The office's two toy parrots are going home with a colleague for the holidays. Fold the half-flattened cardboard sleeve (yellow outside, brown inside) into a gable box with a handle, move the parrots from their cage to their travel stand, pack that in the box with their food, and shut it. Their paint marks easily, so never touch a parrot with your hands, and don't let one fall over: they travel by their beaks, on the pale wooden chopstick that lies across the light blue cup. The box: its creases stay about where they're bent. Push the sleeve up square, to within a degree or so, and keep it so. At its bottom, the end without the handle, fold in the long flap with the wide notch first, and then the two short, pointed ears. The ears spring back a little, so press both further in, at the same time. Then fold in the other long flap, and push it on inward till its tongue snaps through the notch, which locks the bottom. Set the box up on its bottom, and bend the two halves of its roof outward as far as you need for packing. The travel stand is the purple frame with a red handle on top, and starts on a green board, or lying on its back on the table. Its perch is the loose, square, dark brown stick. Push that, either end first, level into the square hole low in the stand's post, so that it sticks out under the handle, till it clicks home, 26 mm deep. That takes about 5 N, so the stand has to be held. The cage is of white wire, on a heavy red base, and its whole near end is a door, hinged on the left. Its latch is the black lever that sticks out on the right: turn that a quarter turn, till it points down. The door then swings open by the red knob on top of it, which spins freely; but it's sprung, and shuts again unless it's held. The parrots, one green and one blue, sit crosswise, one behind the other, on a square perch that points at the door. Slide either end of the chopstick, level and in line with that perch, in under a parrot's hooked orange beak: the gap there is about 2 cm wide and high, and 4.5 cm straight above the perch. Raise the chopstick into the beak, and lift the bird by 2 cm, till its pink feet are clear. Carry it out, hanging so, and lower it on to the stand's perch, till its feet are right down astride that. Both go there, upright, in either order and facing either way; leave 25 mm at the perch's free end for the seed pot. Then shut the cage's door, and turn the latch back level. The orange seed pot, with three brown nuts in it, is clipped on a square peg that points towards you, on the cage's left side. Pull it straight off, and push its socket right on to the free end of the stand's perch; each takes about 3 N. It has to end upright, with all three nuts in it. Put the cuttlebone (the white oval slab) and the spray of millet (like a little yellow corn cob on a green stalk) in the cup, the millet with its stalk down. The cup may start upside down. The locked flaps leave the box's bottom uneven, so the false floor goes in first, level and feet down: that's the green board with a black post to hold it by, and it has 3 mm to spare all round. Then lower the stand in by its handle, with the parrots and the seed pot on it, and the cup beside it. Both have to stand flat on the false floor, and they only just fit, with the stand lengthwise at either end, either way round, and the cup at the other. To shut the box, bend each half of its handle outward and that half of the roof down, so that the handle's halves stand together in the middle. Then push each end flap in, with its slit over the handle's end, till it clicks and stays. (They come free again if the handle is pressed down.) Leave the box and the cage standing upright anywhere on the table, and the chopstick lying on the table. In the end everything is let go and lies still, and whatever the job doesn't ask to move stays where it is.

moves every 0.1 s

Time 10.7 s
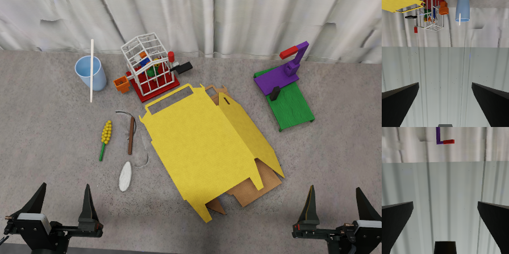C567 R565644278504508600400498504085 L435644279504510599400501504084

R499510507494501505483 L507510502494504504500
R498521515488502511483 L515519504488508507500
R499523519487503514473 L520522504485511510500
R499517520489504515481 L520520505486511510500
R499516520489504515473 L520520505487511510500
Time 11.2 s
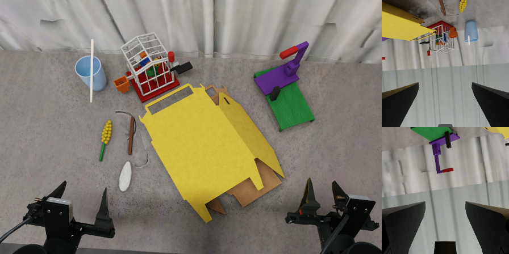C567 R563656284503531595402484509048 L443655281514534593402492518084

R499518520489504516482 L520520505487511510500
R498519521488504516473 L519519506487511510500
R497520521488503516482 L519520506487511510500
R497521521488503515473 L519520506487511510500
R497522520487503515481 L519520506487511510500
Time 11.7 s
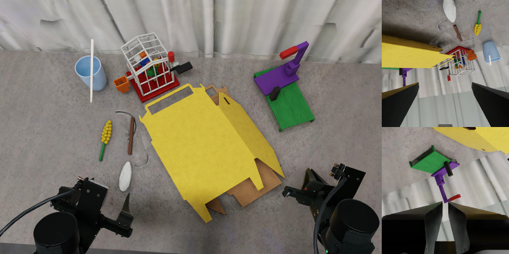C567 R562668293499552585408466520004 L452667283523559578409485538084

R497522520486503515494 L518520506487510510500
R498524520486503515500 L518522505486510511500
R497526518485503515500 L518523505485511511500
R497527518485504515500 L517525504485511510500
R497526518485504515500 L518525503485511510500
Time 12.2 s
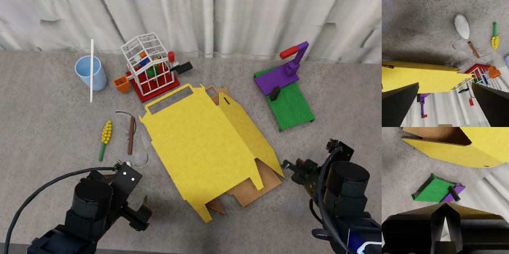C567 R561679302488570571419452534000 L461678285523579557419483557084

R497527517484503515500 L518525502484511510500
R497527516484503516500 L518525502484511510500
R497528515484503516500 L517526501484511510500
R496528515483503515500 L517526500484512511500
R496528515483503515500 L517526500483512511500
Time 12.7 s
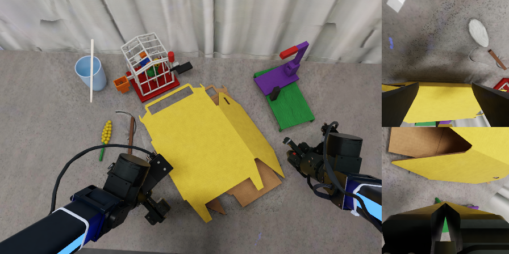C567 R559691312473580553433445549000 L470689288518593532433488573084

R496529515483503515500 L516527499483512511500
R497529514483503515500 L516527498483511511500
R496529513483503515500 L516527497482511511500
R496529513482503515500 L515526497482511511500
R496527511483503514500 L507517495488508507500
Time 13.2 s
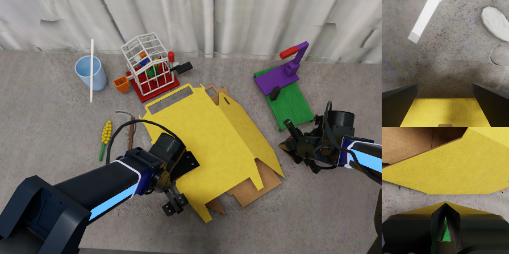C567 R558703320457583536446445564000 L478700290507599508446497584084

R497523508485503512500 L500508493494504503500
R497519505487502510500 L498503495497502501500
R498513501491501506500 L499503496
R498512499493501505500 L499503496
R499512501493502505500 L499503496
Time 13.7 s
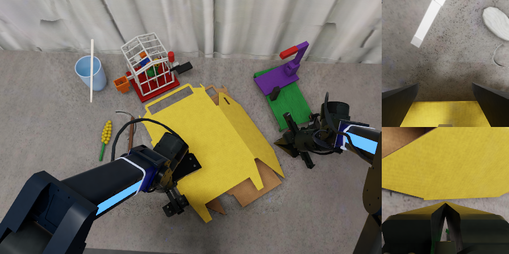C567 R556710324447581524455449573000 L479701289505600504449499586084

R499512501493502505500 L499503496
R499511500493501505500 L499503496
R499511500493501505500 L499503496
R500511500493501504500 L499503497
R500511500493501504500 L500501498
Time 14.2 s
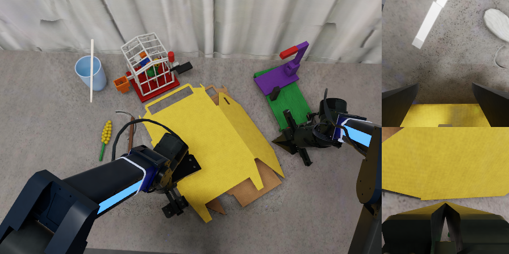C567 R556713326443579520458451577000 L478702288504600503449500586084

R499509498495501503500
R499507496496501502500
R500505496497501501500
R500505496497501501500
R500505496
R500505496
R500505496
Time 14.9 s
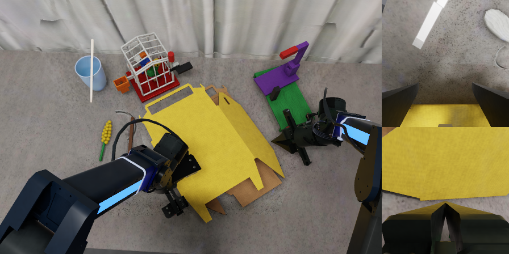C567 R556714327441579518460452578000 L478702288504600502449500586084

R500505496
R501503497
R500502499
hold
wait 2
R499503500 L502501501
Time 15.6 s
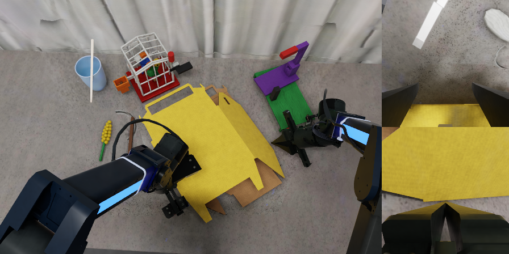C567 R556715326441579517461454579000 L478702288504600502449500586084

R499506499 L503502503
R498507500 L504503504
R498507500501500500500 L504503503
R502513495499500497500 L505503503
R506519489496500493500 L505503503
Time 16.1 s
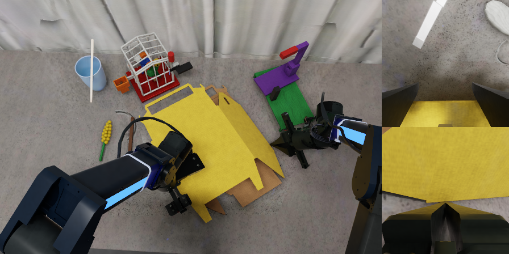C567 R556717326441579517461453579000 L481703290504600502450500587084

R506515490495500493500 L511495507
R506513491496500494500 L516488510
R507513492496501494500 L522483512
R506513492496500494500 L528482515
R506513491496500494500 L529485516
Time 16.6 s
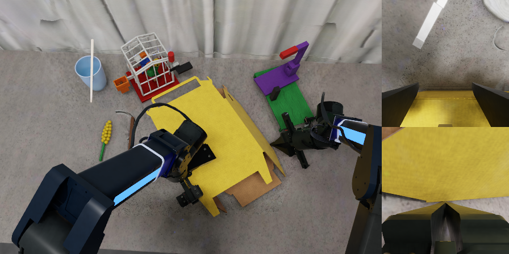C567 R556718326441579517461453579000 L487698294502600501449500586084

R506513491496500494500 L529488516
R506513491496500494500 L529491516
R505513491496500494500 L528493516
R505513491496500494500 L519497510
R506513491496500494500 L513500506
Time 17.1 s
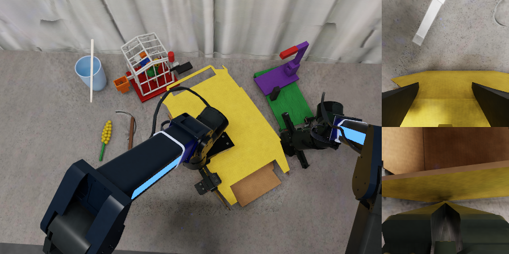C567 R556718326441579517461453579000 L498693300503600501450500586084

R506513491496500494500 L512500506
R506513491496500494500 L515500508
R506513491496500494500 L515500508
R506513491496500494500 L511500506
R505513491496500494500 L506501503
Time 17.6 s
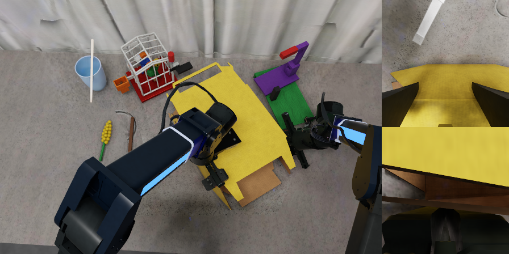C567 R556718326441579517461453579000 L502693303503600501450500586084

R505513491496500494500 L500501499
R506513491496500494500 L497501498
R506513491496500494500 L495499497
R506513491496500494500 L494497499
R506513491496500494500 L493498499
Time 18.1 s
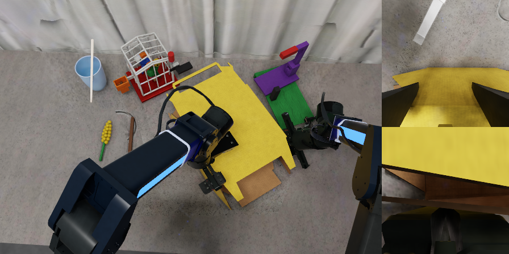C567 R556718326441579517461453579000 L500694300503600501449501586084

R506513491496500494500 L493499499
R505513491496500494500 L495499499
R505513491496500494500 L497498501
R506513491496500494500 L499498502
R506513491496500494500 L500498503
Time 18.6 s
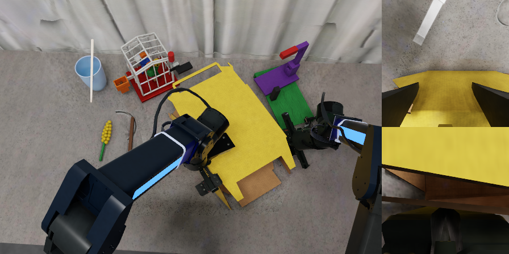C567 R556718326441579517461453579000 L498694300504600501449501586084

R506513491496500494500 L500499502
R506513491496500494500 L500499502
R506513491496500494500 L500498502
R505513491496500494500 L500498502
R505513491496500494500 L499499502
R506513491496500494500 L499499502
R506513491496500494500 L500498502
R506513491496500494500 L500498502
R506513491496500494500 L500498502
R506513491496500494500 L500498502
R506513491496500494500 L500498502
R505513491496500494500 L500498502
R505513491496500494500 L500498502
R506513491496500494500 L500499502
R506513491496500494500
R506513491496500494500
R506513491496500494500
R515493497498500496500 L496480507504500494500
R525473502500499498500 L493461512508500487500
R527463506504496497514 L496465526508500487500
R521461510509493496513 L499483536506501492500
R513468507509491495510 L500497534503501495500
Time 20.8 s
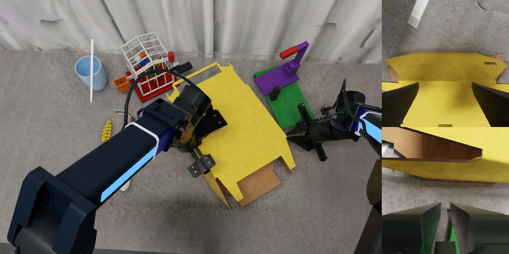C567 R565706328444580519456451576012 L496681311518598512449499586084

R511471506510489493520 L502502530501502496500
R513470507512488490519 L502505530500501497500
R515469508514487489526 L500510518
R514469509515486489517 L499514505
R512470507515486489526 L501515499
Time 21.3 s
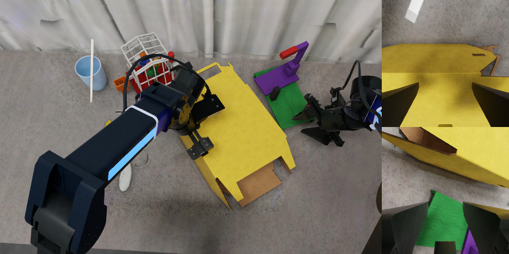C567 R570692332450583525437446555049 L496683321522597513449500586084

R510470505515486489519 L502515500
R506471502515486488529 L501511499
R502473499514487488520 L501507499
R496474497515487488513 L498509494498501501500
R490475495515486489500 L495513489496501502500
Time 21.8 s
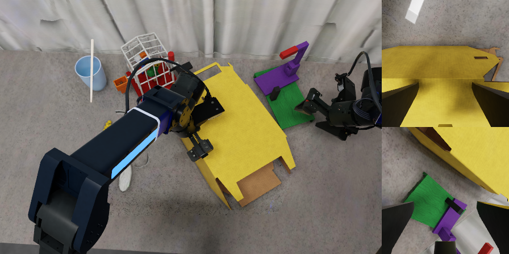C567 R570679331457584534420448529083 L496687320521597512450500586084

R483477490515486489500 L493516486494501502500
R477479486515486489500 L492517484494501503500
R484485491511491492500 L493516485494500503500
R483488491511492493500 L493515486494500504500
R480491485512491492500 L493515486494500504500
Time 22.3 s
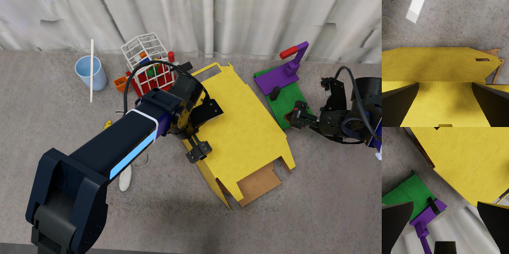C567 R561673324461582541411455507084 L496687320522597512450500587084

R480490487511492492500 L493515486494500504500
R479492488513490491500 L494515486494500504500
R478496483515489490500 L494515487494500504500
R476501480516487490500 L494515487494500504500
R478504483517487489500 L493515487494500504500
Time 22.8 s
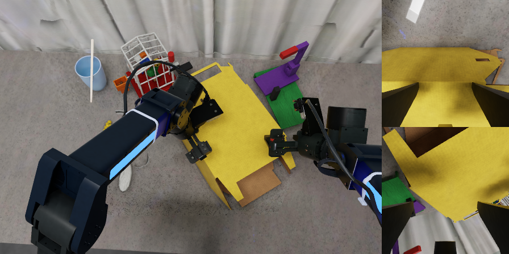C567 R550672314463580548407465486084 L496687320522597512450500587084

R482509485518488489500 L493515487494500504500
R484511485518488489500 L494515487494500504500
R487511487517488490500 L494515487494500504500
R489509491516490491500 L494515487494500504500
R491507494514492493500 L493515487494500504500
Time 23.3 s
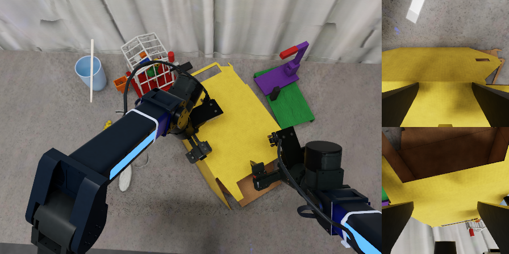C567 R542680304464574556409484463084 L496687320522597512450500587084

R495500500510495495500 L494515487494500504500
R496499501508496496500 L494515486494500504500
R496501498507496496500 L494515487494500504500
R496504496507496497500 L494515487494500504500
R496502498507496497500 L493515487494500504500
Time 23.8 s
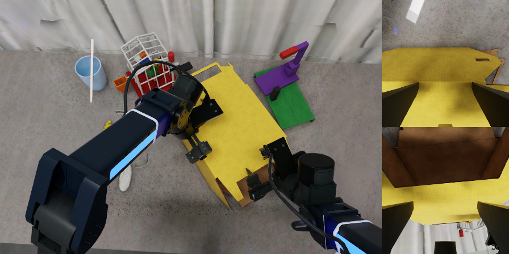C567 R539684301463570561411493454084 L496687320522597512450500587084

R496500499506497497500 L494515487494500504500
R496500499506497497500 L494515487494500504500
R497501498506497497500 L494515487494500504500
R498500499505497498500 L494515487494500504500
R499498501504499498500 L494515487494500504500
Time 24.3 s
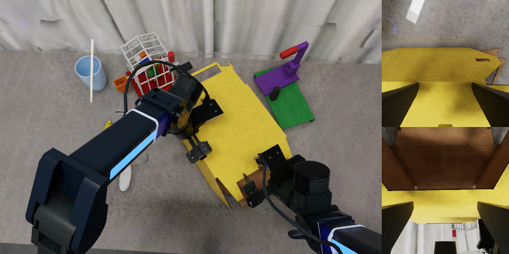C567 R538685299463568563413499450084 L496687320522597512450500587084

R499497502503499499500 L494515487494500504500
R500497502 L494515487494500504500
R500496502 L493515487494500504500
R500496502 L494515487494500504500
R500496502 L494515487494500504500
R500496502 L494515487494500504500
R500496502 L493515487494500503500
R500496502 L494515487494500503500
R500497502 L494515487494500504500
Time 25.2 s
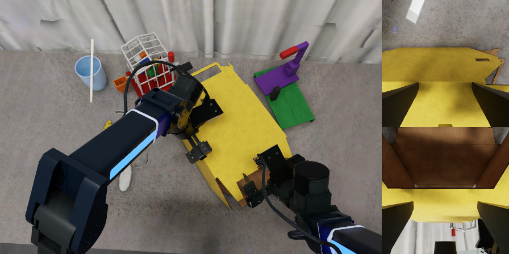C567 R538685299463568563414500450084 L496687320522597512450500587084

R500498501 L494515487494500504500
L493515487494500504500
L493515487494500504500
L491515485494500504500
L488515484494500504500
L487515483494500504500
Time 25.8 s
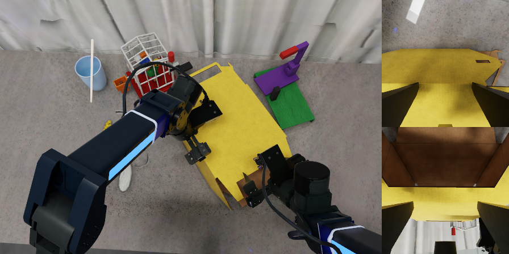C567 R538685300463567564414501449084 L495687319522597512450500587084

L489514485494500504500
L492514487494500503500
L494514488494500503500
L496513489494500503500
L495513489494500503500
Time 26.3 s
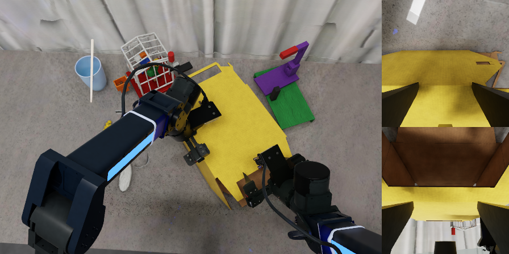C567 R538685300463567564414501449084 L495688318522597512451501587084

L495513489494500503500
L495514489494500503500
L495514489494499503500
L495514489495499503500
L495514489495500503500
L495514489495500503500
L495514489495500503500
L492514488495499503500
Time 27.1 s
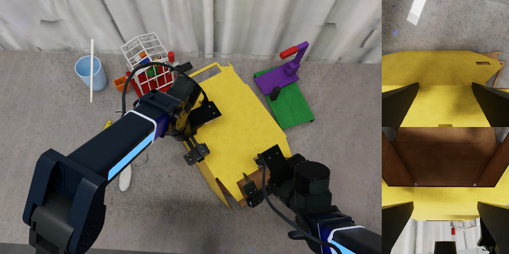C567 R538684300463567564414501449084 L495688318522597512451501587084

L490514486495499503500
L488513485494500503500
L488513485494500503500
L491512487494500503500
L499505498
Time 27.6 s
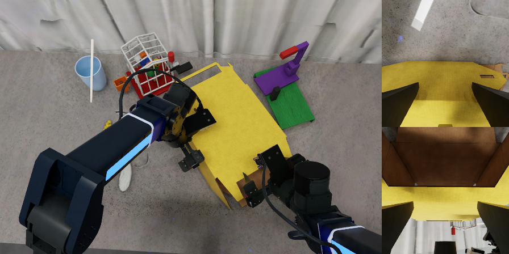C567 R538684300463567564414501449084 L491691314519598507450504587084

L502503500
L503503500
L502504499
L501504498
L501504497
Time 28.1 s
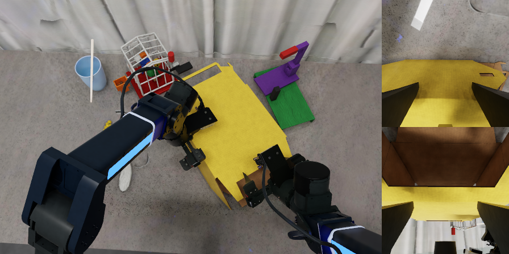C567 R538684300463567564414501449084 L492691315519598507450504587084

L501503497
L500503497
L500504498
L500504498
L500503498
L500503498
L500503498
L500503498
L500503498
L500503498
L500502499
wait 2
L498501498
L495501496
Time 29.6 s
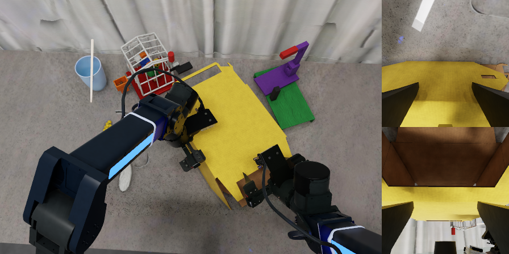C567 R538684300463567564414501449084 L491692314518598505450505587084

L494500496
L497497500
L500496502
L502497502
L503497503
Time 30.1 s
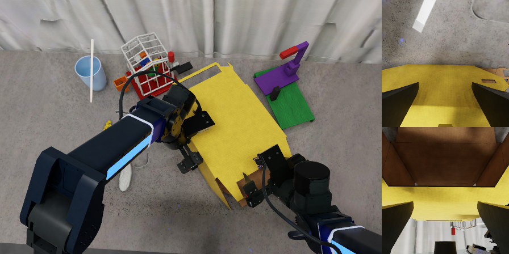C567 R538684300463567564414501449084 L490692313518598505450505586084

L503497503
L502499501
hold
hold
R498511504
R496522507501501500500
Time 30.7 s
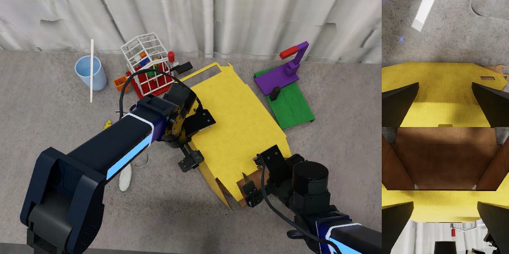C567 R537687300463568564414500449084 L491691314518598506450504587084

R494522511
R494514514
R494509515
R494507514
R493506493498501499500
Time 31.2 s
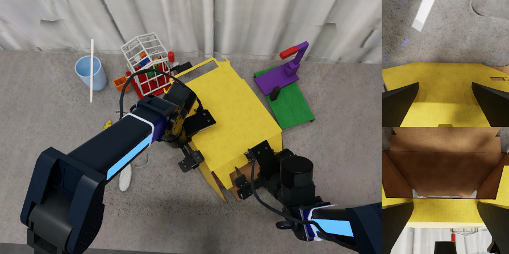C567 R534693305463566565414501449084 L491691314519598506450504587084

R493507473496501499500
R493507463496501499500
R495503477
R490504481499502499500
R483507478
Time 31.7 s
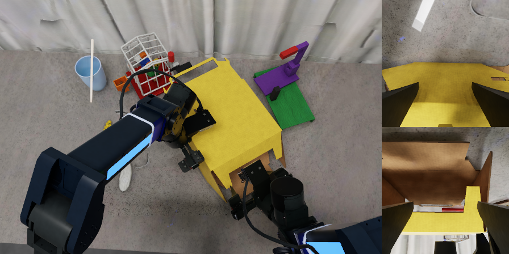C567 R529696292464570562414501449084 L491691314519598506450504587084

R478510472498501500500
R486507483
R497517496
R503530502
R504534503
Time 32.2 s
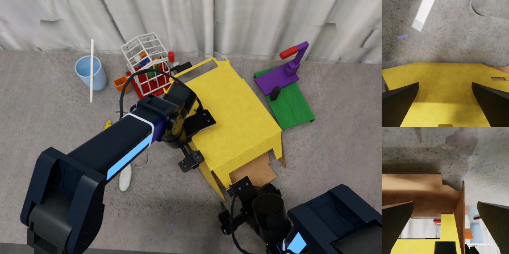C567 R525706286464572559414499449084 L491691314519598506450504587084

R511517517503501500500
R519503528
R517498522
R511501521
R506500527
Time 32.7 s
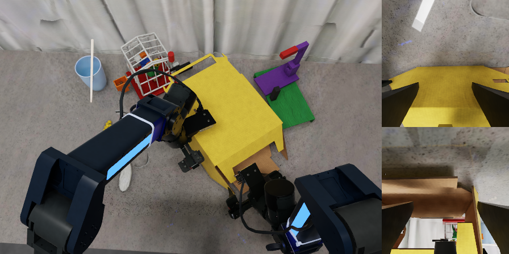C567 R531708297464570562414501450084 L491691314519598506450504587084

R505500522
R515495502
R526490489
R533485487
R520490490
